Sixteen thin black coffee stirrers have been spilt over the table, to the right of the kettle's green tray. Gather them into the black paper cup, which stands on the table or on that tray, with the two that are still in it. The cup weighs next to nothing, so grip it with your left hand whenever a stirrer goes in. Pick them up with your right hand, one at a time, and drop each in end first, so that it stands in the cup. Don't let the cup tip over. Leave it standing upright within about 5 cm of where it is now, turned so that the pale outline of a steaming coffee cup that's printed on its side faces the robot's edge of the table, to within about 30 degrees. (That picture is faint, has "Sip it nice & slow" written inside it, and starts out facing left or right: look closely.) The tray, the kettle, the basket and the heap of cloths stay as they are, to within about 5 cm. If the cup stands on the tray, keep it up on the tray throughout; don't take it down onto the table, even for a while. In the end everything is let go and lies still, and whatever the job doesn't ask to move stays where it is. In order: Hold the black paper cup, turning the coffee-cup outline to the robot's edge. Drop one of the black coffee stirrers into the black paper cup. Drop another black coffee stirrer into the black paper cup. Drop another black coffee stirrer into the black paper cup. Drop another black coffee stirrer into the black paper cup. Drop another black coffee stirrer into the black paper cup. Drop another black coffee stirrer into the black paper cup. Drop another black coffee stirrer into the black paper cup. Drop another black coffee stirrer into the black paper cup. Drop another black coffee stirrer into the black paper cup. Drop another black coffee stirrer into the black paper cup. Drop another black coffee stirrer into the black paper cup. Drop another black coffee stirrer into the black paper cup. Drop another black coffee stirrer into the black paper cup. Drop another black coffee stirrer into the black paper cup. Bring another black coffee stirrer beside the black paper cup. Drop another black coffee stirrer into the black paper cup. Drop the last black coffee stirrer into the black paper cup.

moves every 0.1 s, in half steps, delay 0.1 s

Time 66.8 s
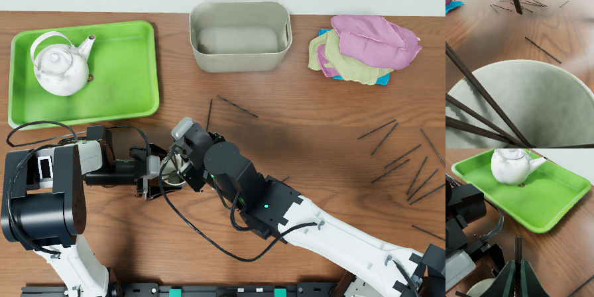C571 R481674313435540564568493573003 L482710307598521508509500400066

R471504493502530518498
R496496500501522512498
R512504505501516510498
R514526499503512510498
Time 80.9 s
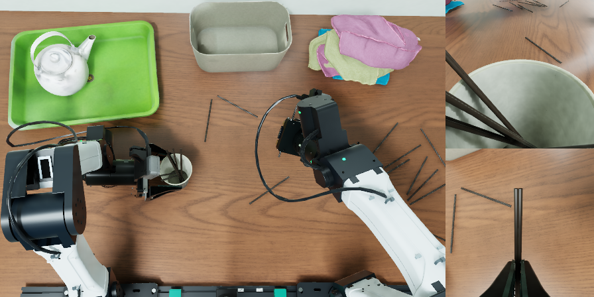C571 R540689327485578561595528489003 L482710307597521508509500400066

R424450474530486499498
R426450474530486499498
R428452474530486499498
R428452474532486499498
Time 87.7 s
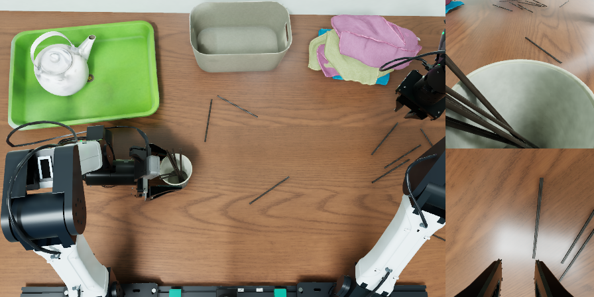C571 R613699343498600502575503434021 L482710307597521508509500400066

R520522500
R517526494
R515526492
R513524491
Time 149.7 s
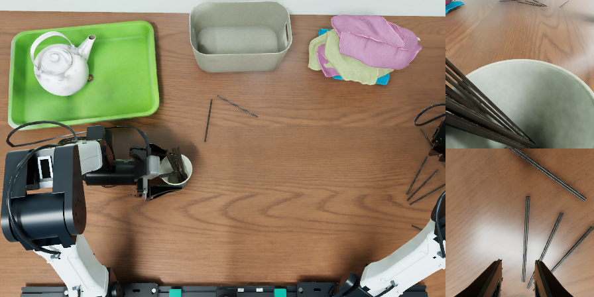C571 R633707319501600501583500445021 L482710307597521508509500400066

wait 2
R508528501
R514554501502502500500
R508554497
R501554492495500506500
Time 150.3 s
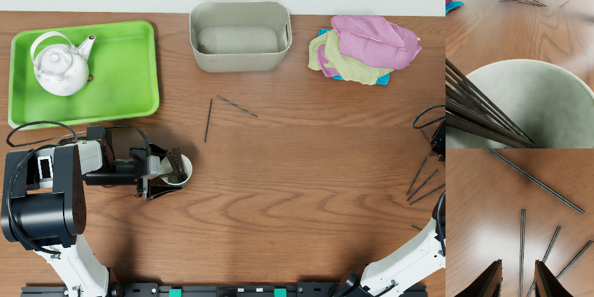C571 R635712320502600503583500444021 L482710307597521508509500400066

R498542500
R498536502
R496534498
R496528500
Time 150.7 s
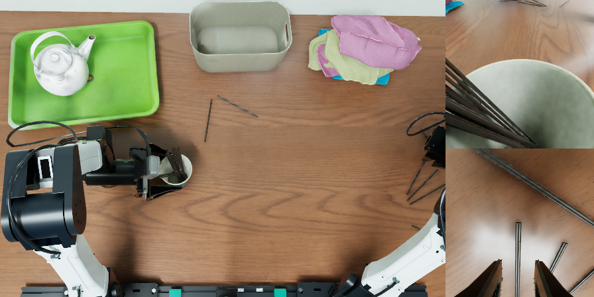C571 R635720320501600501583500444021 L482710307597521508509500400066

R496522500
R496520500
R496518500
R496518500
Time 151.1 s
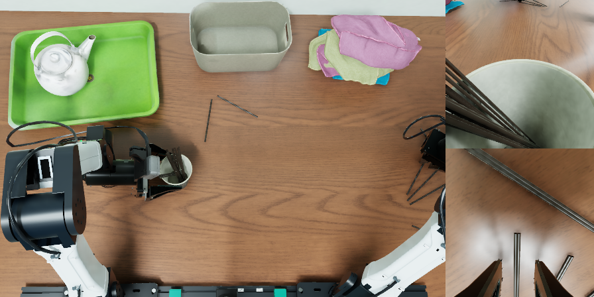C571 R635723319501600501583500444021 L482710307597521508509500400066

R494518497498500504500
R492518495
R492516497
R492518495
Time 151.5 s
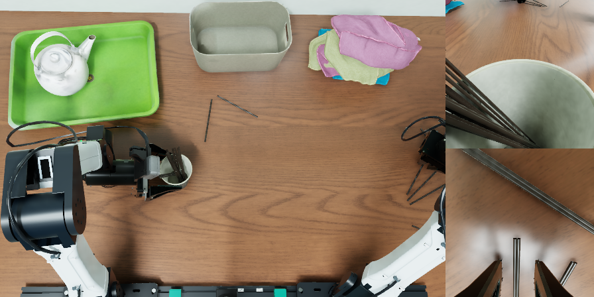C571 R635725319501600501583500444021 L482710307597521508509500400066

R492518495
R492518495
R492518495498500504479
R492518495498500504479
R493518491496500504494
R493518491496500504500
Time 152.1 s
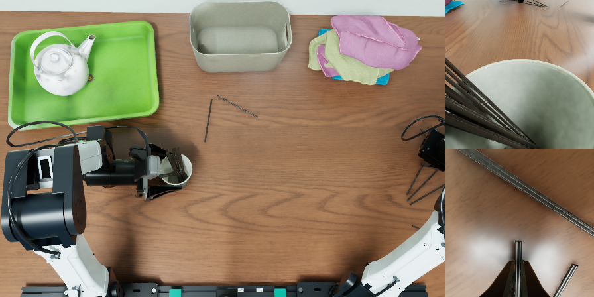C571 R635725320501600502583501444003 L482710307597521508509500400066

R493518491496500504500
R493518491496500504500
R493518491496502504498
R493518491496502504498
R493516491496500504498
R493516491496500504498
R493516491496500504498
R493516491496500504498
R493518491496500504498
R493518491496502504498
R493516491496500504498
R493516491496500504498
R493518491496500504498
R493518491496502504498
R493516491496500504498
R495490493498500502498
R496462496
R498424500512492501498
R503386508526482499498
R474364517541474494498
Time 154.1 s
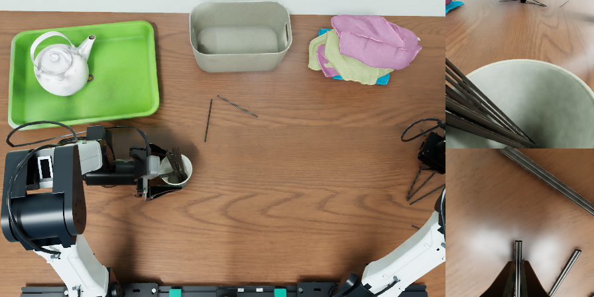C571 R634723317498600499584502445003 L482710307597521508509500400066

R433356521549470495498
R408380519544470499498
R403406524538472500498
R403424524534474502498
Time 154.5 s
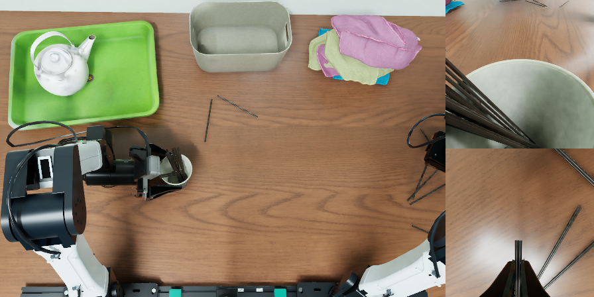C571 R626708316499599516589508456003 L482710307597521508509500400066

R403428520532476501498
R406426518532478501498
R406424518532480501498
R404428516532482501498
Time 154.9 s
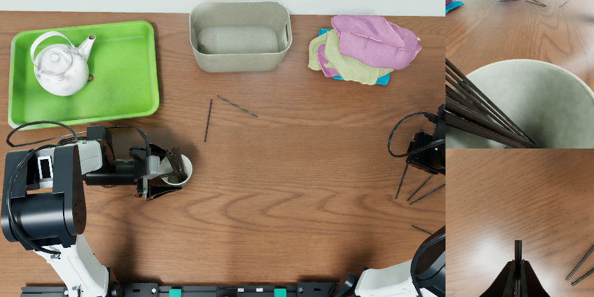C571 R613702316496596526594513467003 L482710307597521508509500400066

R402432514532482501498
R402434512530484503498
R402436510530486505498
R400438510528488505498
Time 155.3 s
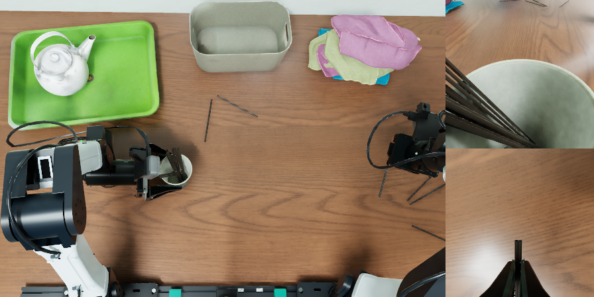C571 R599696316493593536597515479003 L482710307597521508509500400066

R401440508528488505498
R403442506527488507498
R403444502525490507498
R401446502525490507498
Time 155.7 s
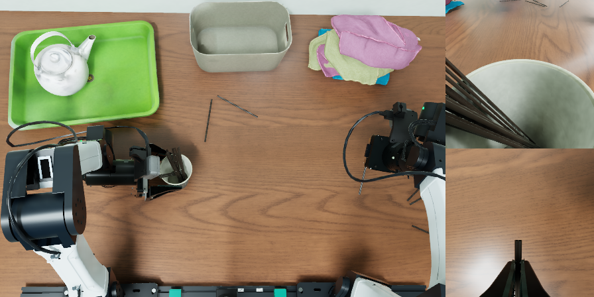C571 R584691316490589544598516489003 L482710307597521508509500400066

R401446502525490507498
R408448498523492506498
R412450497523492506498
R412452497524492504498
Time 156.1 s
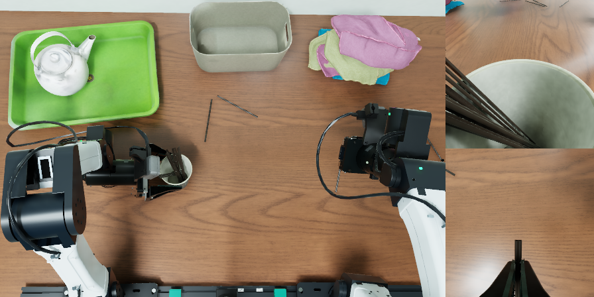C571 R569687317484584552598519500003 L482710307597521508509500400066

R412454495524494504498
R412454493522494504498
R414456493521496506498
R416454495523496506498
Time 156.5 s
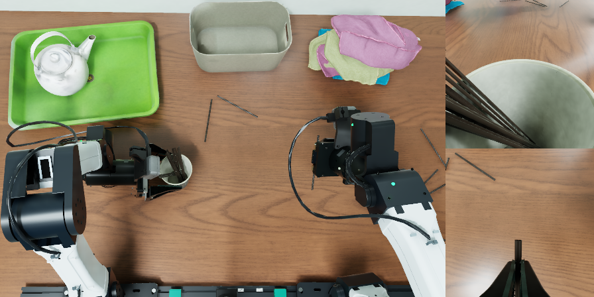C571 R553684316478579558598519511003 L482710307597521508509500400066

R418456493521496506498
R418456492521494506498
R418456493523494506498
R418458493523494506498
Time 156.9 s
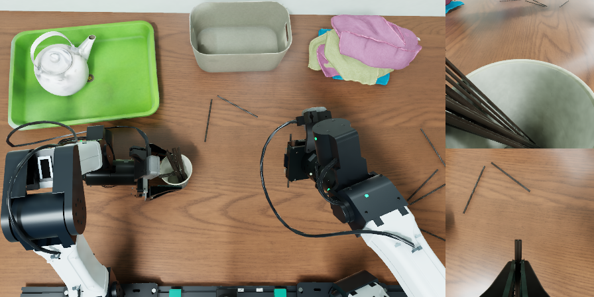C571 R539680315473573563596518521003 L482710307597521508509500400066

R418464493521494506498
R420468494519494506498
R420470494520494504498
R418468493520492504498
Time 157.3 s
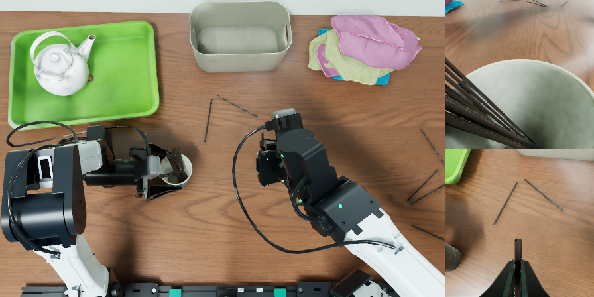C571 R524678315467565568594516530003 L482710307597521508509500400066

R416466493521492506498
R416462495523490506498
R414458495525490507498
R414458495525488507498
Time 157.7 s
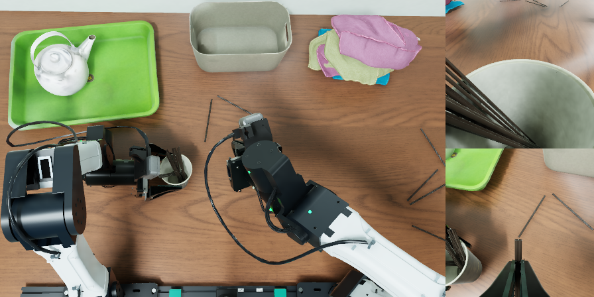C571 R510678314461559571591513539003 L482710307597521508509500400066

R412456495525486507498
R412452497529482507498
R408450496532480505498
R406450494536476506498
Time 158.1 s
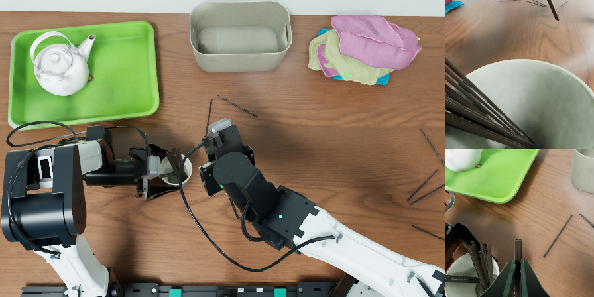C571 R496678313454550574587509548003 L482710307597521508509500400066

R404454492536474504498
R407466490530478503498
R410480491524482500498
R439500492516490504498
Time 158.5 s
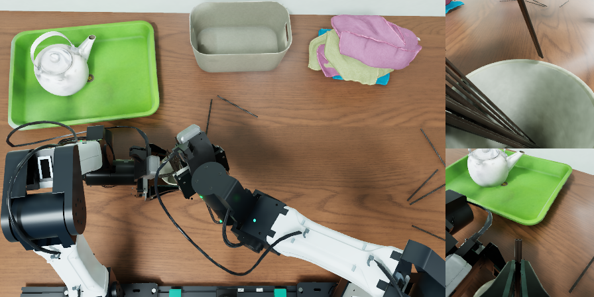C571 R482679313445539574581502559003 L482710307597521508509500400066

R467510492513494507498
R491528491509498507498
R504558484
R506554483
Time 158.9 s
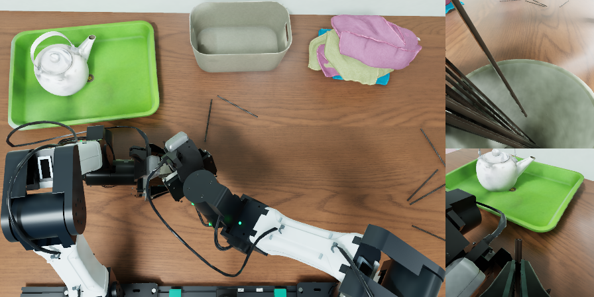C571 R478686313442533575579500561003 L482710307597521508509500400066

R504534484
R497500488502496504520
R493484491502496504520
R489476493504496504513
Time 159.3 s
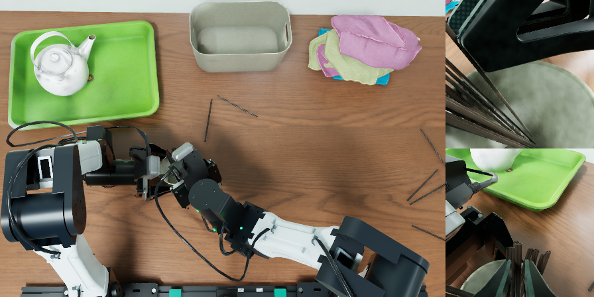C571 R480695311443535574579499561014 L482710307597521508509500400066

R487474493503496506500
R489476493503498506500
R489476493503498506500
R507476489491510507500
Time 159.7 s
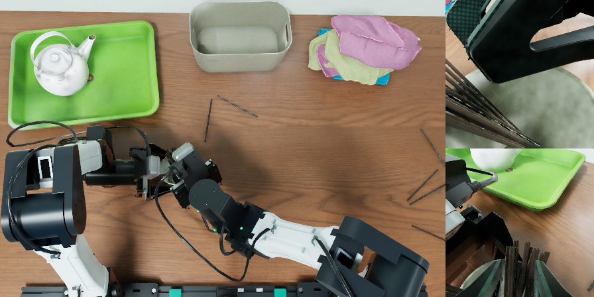C571 R480695311443535574579498561021 L482710307597521508509500400066

R528478487479522508500
R553468491472532513500
R566452499472540521500
R576452504475542524500
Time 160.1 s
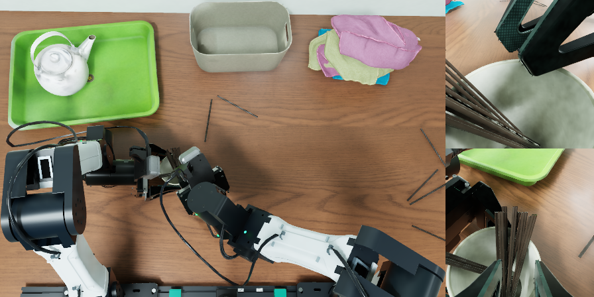C571 R487698308452548573584500555021 L482710307597521508509500400066

R581458510477540524500
R587466515478538522500
R595478512478536518500
R592484508478532516500
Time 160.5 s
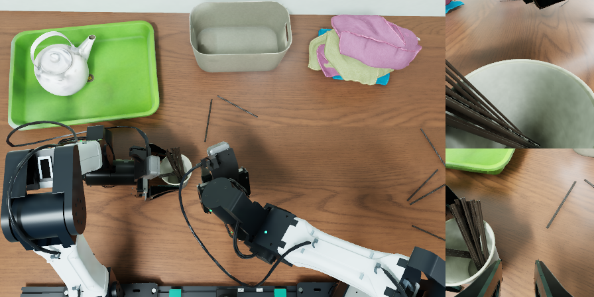C571 R500694308463556574592510538021 L482710307597521508509500400066

R588486505478528516500
R586488505478526514500
R582488503480524514500
R582490501480522514500
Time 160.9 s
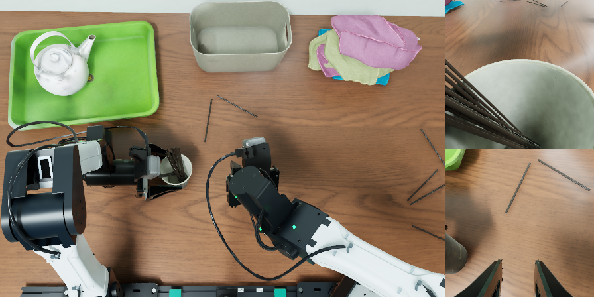C571 R516693309473564572596516522021 L482710307597521508509500400066

R582492501481522512500
R580494500481520512500
R578494500483518512500
R578494500483518512500
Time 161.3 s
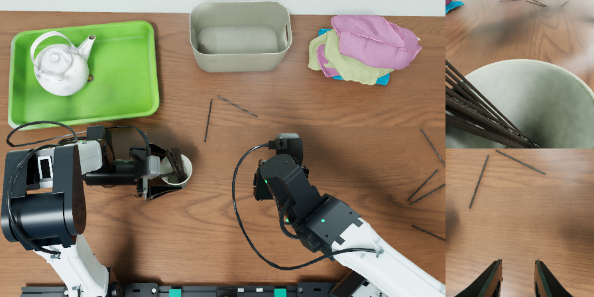C571 R531693309481571568598519507021 L482710307597521508509500400066

R579494498483516510500
R576494500483514508500
R574490502485512508500
R572482505489510509500
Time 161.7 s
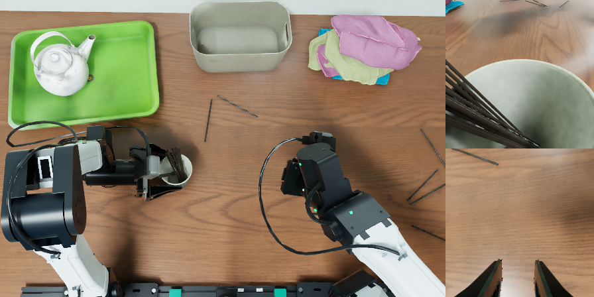C571 R547695309488579560597521491021 L482710307597521508509500400066

R571474511491508509500
R571468515493508509500
R569466517493508507500
R569474517491506507500
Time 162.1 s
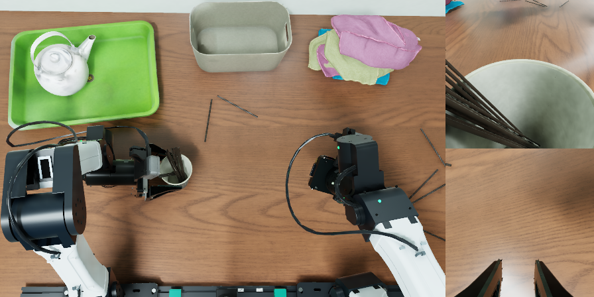C571 R562696309493585553595521478021 L482710307597521508509500400066

R571478517491508505500
R573478518491508505500
R575478518491508505500
R579478518491508505500
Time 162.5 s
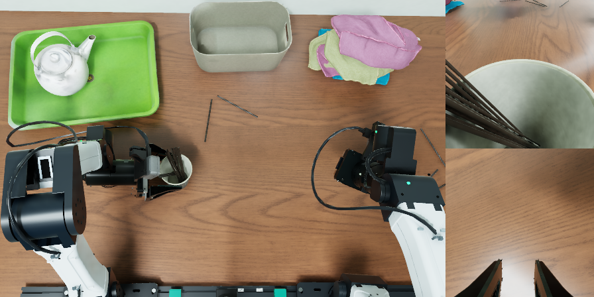C571 R575696309496589544592520467021 L482710307597521508509500400066

R579478518491508505500
R579480518492510503500
R581480518492510503500
R583482517490512503500
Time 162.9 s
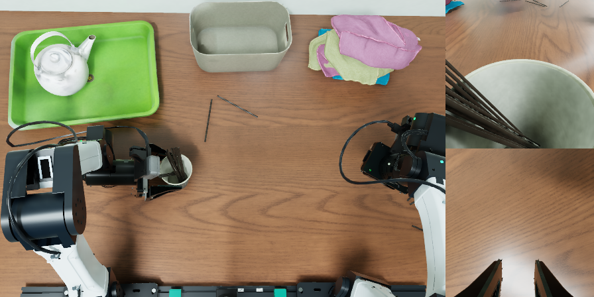C571 R589696310498593536588518456021 L482710307597521508509500400066

R587484517490514503500
R589484517488514501500
R589486517488516501500
R593488516486518501500
